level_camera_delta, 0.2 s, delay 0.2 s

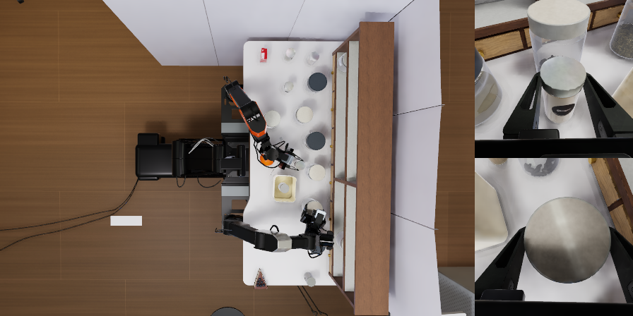R 370 1889 -284, 23 72 66, 94 2 -35, 77. L 304 1918 -82, 88 23 -42, -43 2 -90, 43. Camera 2001, 1 100 -3, 100 -1 0

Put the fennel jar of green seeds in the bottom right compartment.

R503476499501513497487 L501463506498499499486
